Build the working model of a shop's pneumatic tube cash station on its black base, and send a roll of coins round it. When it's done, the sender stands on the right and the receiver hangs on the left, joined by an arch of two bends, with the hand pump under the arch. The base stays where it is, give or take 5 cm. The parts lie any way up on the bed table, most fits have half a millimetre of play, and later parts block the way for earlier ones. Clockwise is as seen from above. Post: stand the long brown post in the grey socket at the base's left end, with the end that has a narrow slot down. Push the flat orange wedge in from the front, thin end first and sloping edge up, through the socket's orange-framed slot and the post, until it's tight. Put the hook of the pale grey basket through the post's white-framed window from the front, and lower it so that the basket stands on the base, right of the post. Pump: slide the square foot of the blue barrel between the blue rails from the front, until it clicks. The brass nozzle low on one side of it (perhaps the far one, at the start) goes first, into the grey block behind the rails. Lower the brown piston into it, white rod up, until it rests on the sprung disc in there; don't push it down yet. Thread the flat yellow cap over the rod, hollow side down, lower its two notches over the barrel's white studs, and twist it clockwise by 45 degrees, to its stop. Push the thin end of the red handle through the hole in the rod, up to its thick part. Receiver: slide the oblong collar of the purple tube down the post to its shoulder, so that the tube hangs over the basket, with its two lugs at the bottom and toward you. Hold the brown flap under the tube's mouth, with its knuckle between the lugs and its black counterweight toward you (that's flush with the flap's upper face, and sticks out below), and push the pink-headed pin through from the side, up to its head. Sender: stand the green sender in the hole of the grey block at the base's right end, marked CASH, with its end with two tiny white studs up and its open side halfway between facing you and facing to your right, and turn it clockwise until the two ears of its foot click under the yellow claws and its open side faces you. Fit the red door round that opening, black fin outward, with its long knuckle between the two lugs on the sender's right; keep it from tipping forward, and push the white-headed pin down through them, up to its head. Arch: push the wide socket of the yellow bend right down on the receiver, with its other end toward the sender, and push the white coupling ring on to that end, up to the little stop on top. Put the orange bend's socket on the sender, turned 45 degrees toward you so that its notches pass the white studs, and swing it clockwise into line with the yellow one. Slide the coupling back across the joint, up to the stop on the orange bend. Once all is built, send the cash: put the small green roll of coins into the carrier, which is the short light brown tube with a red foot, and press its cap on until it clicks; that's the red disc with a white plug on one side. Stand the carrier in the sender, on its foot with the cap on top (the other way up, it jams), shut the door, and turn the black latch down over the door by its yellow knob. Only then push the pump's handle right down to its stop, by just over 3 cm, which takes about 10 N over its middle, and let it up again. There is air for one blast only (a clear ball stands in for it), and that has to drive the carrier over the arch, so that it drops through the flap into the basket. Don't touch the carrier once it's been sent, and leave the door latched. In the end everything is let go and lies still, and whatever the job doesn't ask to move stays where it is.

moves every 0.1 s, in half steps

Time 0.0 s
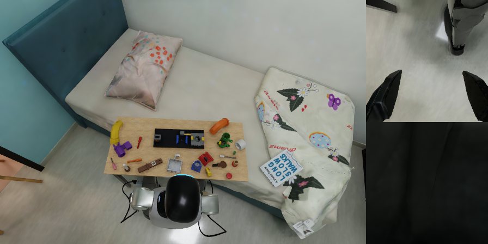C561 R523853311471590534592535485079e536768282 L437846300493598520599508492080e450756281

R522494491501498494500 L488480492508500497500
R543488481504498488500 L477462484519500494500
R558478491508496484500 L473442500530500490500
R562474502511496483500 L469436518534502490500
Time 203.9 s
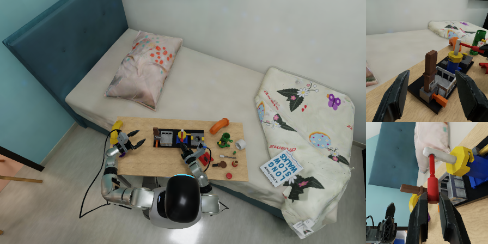C561 R502752356457519588538592499014e540768281 L451742362578500563563501422059e424733289

R505500507
R503500504
hold
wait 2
R501500512
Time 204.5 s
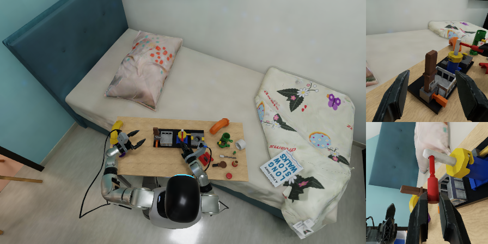C561 R502752356457519588538592499014e540767282 L451742362578500563563501422059e424733289

R501500521
R502500528
R502500528
R504502529
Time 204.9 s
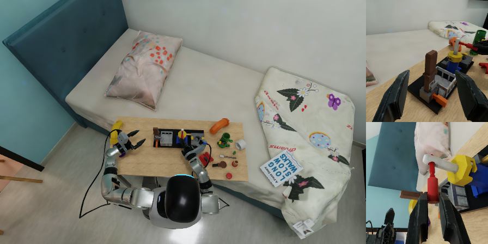C561 R502752361457519588539592499014e540767286 L451742362578500563563501422059e424733289

R504502529
R506502528499502502490
R507500526
R512500521499506502490
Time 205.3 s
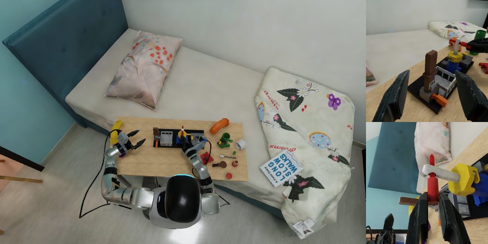C561 R503752365457519588539592499014e540766289 L451742362578500563563501422059e424733289

R517498520500510500490
R515498514500508500490
R513498511500506500490
R512498508501506498490
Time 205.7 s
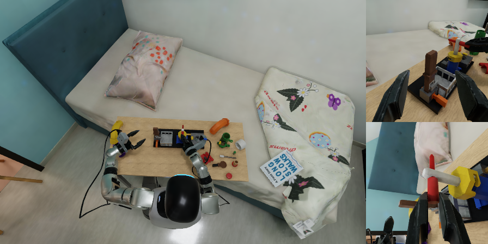C561 R503752366457519588538592499014e540765290 L451742362578500563563501422059e424733289

R513498506502506501490
R513498506500506500490
R513498506500506500490
R513498506500506500490
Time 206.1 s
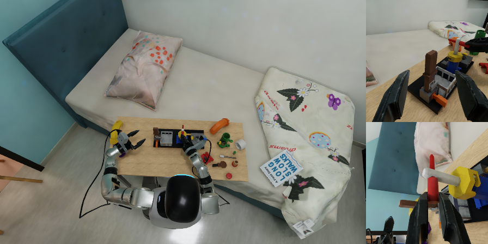C561 R503752366457519588538593499014e540765290 L451742362578500563563501422059e424733289

R513498506500506500490
R513498506500506500490
R513498506501506498490
R513498506500506500490
R513498506500506500490
R513498506500506500490
R509498504
R505500503500504500490
R504500500500502500490
R504502497
R500502496498500499490
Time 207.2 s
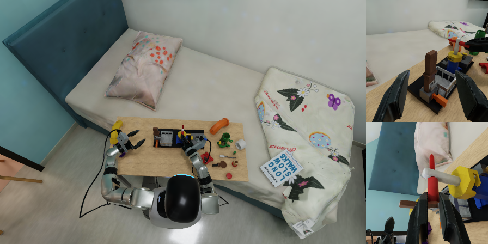C561 R503752366457519589537593498014e539765290 L451742362578500563563501422059e423733288

R498502495499498497490
R497504496 L487508494492480503500
R497502496 L473516487484460505500
R497502496 L464522478479440507500
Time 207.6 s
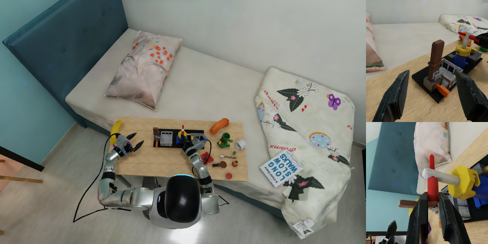C561 R503752366458519588538593498014e540765290 L446746359566509575575497434059e421731281

R497502496 L462522477480430508500
R497502496500498500518 L457530474478422509500
R497502496500498500518 L454534475478420509500
R508498475501498498514 L452542471476418513500
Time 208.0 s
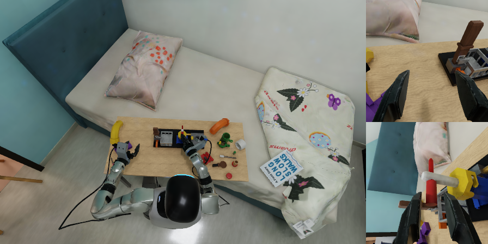C561 R504753366458520589538592497029e540766289 L437754354523526594597495478059e420726269

R517492453 L447552467473416513500
R538472447521494497529 L443566462471414513500
R550456453540492495529 L442578455467414513500
R577448471557486475516 L446580455469418513500
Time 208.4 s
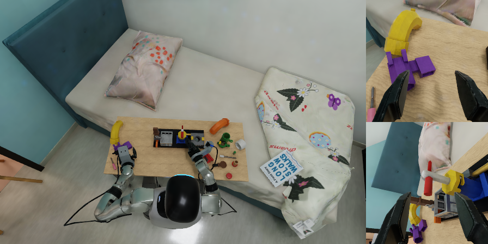C561 R511750359459513590540591506057e546766281 L428762350477539589597500525059e422730267

R594444486567482455500 L451580455469426513500
R606448495568480440500 L461570462474442512500
R613460498563484436500 L467558468479456512500
R615464497558484433500 L481534479487478507500
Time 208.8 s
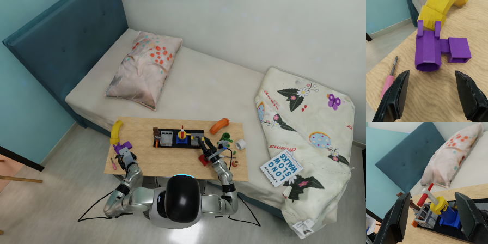C561 R531740358447489584565559549058e564756277 L420775344442549565579512560059e427741272

R617468498556486432500 L492516489494492504500
R613474498549484433500e538450517 L500504496
R606476499543484432500 L502504496
R581492498522488442500 L502504496
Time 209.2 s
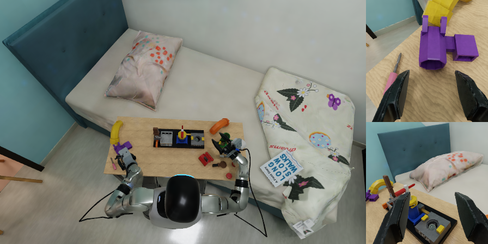C561 R549734358433490573572513568058e571747280 L420776343441550563577514562059e428741272

R560506496505490453500 L504504497
R533512496497494474500 L504502497
R519508498496498489500 L504502497
R510504498 L504502497
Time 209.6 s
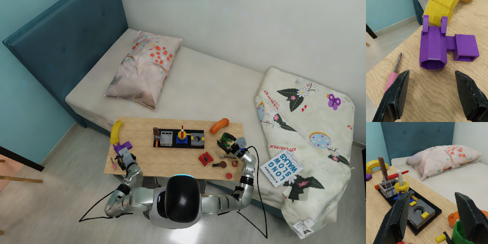C561 R554736358429500570570501571058e574743282 L420776343440550563577514562059e428741272

R507498499 L504504497
R507498499 L504502497
R507498499 L503502499
R507498499 L503502499
R507498499 L503502499
R507498499 L503502499
R507498499 L503502499
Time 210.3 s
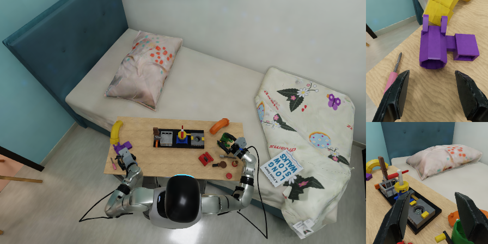C561 R554736357429500570570500571058e574743282 L420776343440550563577514562059e428741272

R504498500
hold
hold
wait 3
L490508511
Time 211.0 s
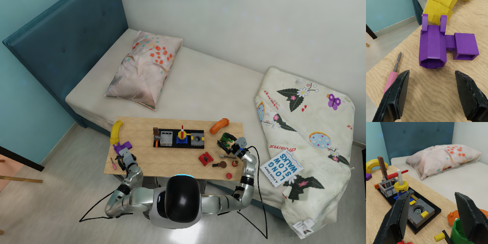C561 R555736357429500571571501571058e574742282 L420776343441550563578515561059e428742272

L479518523501502503500
L474520530
L473518527
L476516526
